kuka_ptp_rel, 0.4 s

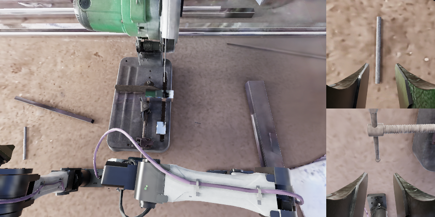R joints 85 97 86 -67 1 -1, 29 14 140, 3 21 -98, 100 -8 1, 36. L joints 90 81 51 -40 50 64, 110 587 105, 77 22 -60, 28 -96 1, 37. Camera 56 -31 738, 33 1 -94, 1 -100 -1

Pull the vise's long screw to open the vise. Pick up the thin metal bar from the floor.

R: PTP_REL {A1 0.02, A2 0.33, A3 -7.96, A4 8.75, A5 -0.35, A6 -0.37}
R: GRIP(35.6)
L: PTP_REL {A1 3.55, A2 4.01, A3 -2.08, A4 2.14, A5 2.58, A6 4.93}
L: GRIP(36.1)
